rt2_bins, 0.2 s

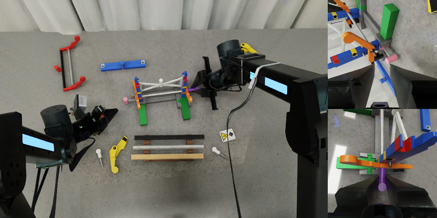R 493 -98 63, 19 52 -83, 97 4 25, 11. L 423 169 79, 56 -66 -49, -14 51 -85, 22. Camera 148 36 761, 37 -4 -93, -9 -100 0

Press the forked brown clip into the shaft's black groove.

0 128 128 128 128 128 128 255 128 139 125 150 109 125 187
